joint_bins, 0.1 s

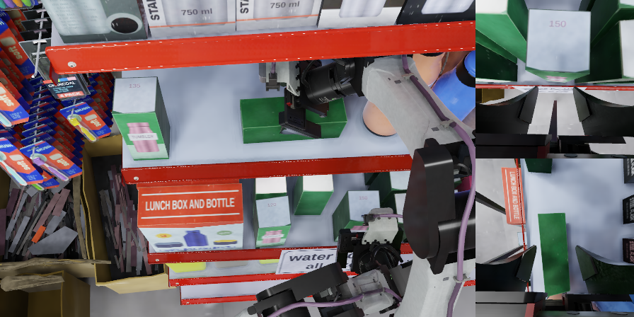R joints 6 116 89 -44 -44 -74, 434 -96 84, 17 71 -68, 98 -11 13, 87. L joints -76 171 115 -12 -52 -61, 239 -259 -206, 82 -4 -57, -6 -100 -2, 77. Camera 18 32 884, 38 -4 -93, -11 -99 0

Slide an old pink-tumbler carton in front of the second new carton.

129 131 129 128 128 128 255 128 128 128 129 129 128 255
